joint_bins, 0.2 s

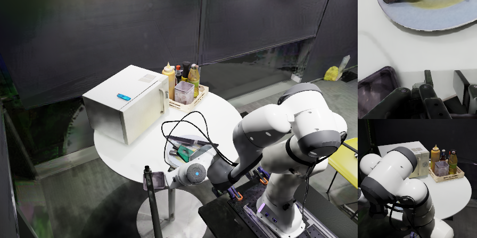R joints -29 -21 91 -154 -43 155 -25, 308 328 52, 60 -17 -78, -68 -63 -38, 30. Camera -372 732 1031, 67 -39 -63, -50 -86 0

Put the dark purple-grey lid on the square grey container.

126 138 117 129 141 135 127 86
